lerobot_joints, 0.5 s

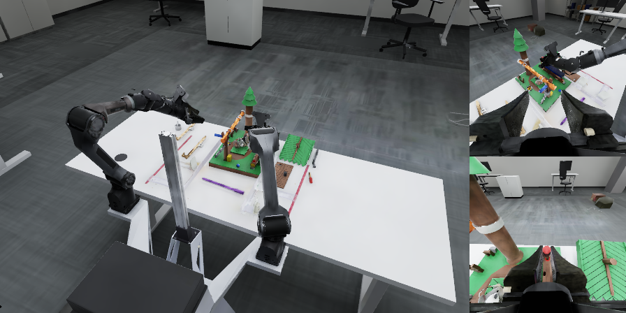R joints 30 135 -86 55 -32 -40, 571 -82 118, 91 2 -40, 2 -100 0, 12. L joints -6 68 -48 -61 37 71, 323 132 277, 63 -57 -53, -68 -73 0, 58. Camera -614 -423 926, 72 31 -62, 38 -92 -1
{"right_j1.pos": 30.0, "right_j2.pos": 134.6, "right_j3.pos": -86.2, "right_j4.pos": 55.0, "right_j5.pos": -32.5, "right_j6.pos": -39.9, "right_grip.pos": 12, "left_j1.pos": -6.4, "left_j2.pos": 68.2, "left_j3.pos": -48.5, "left_j4.pos": -61.2, "left_j5.pos": 36.9, "left_j6.pos": 71.0, "left_grip.pos": 59}

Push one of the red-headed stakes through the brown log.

{"right_j1.pos": 29.4, "right_j2.pos": 135.4, "right_j3.pos": -87.1, "right_j4.pos": 56.2, "right_j5.pos": -31.1, "right_j6.pos": -41.4, "right_grip.pos": 0, "left_j1.pos": -6.4, "left_j2.pos": 68.2, "left_j3.pos": -48.5, "left_j4.pos": -61.2, "left_j5.pos": 36.9, "left_j6.pos": 71.0, "left_grip.pos": 59}
